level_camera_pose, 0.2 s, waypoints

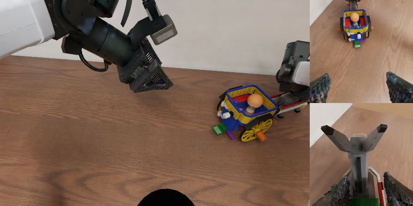R 544 460 531, 79 53 30, 37 -3 -93, 41. L 19 263 348, 75 64 19, 24 0 -97, 68. Camera 567, 2 71 70, 100 -3 0
R636615383579553530537497407041 L505566337575564519524500403068

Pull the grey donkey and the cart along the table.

R629600382580551531536500407048 L505566337575564519524500403069
